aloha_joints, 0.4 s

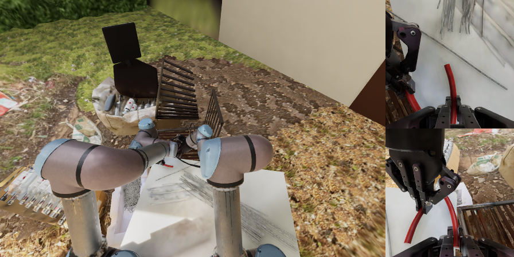R joints 96 -54 104 -150 -51 108, 603 118 33, 8 64 -77, 99 -12 0, 10. L joints 74 -67 108 -128 -100 -73, 549 186 30, -10 -15 -98, -85 52 0, 10. Camera -106 20 974, 71 -2 -71, -4 -100 -1
[1.295, -1.166, 1.892, -2.240, -1.749, -1.279, 0.12, 1.678, -0.951, 1.810, -2.623, -0.889, 1.886, 0.12]

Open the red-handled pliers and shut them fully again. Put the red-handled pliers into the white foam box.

[1.297, -1.166, 1.889, -2.236, -1.748, -1.269, 0.00, 1.675, -0.947, 1.802, -2.614, -0.882, 1.875, 0.00]
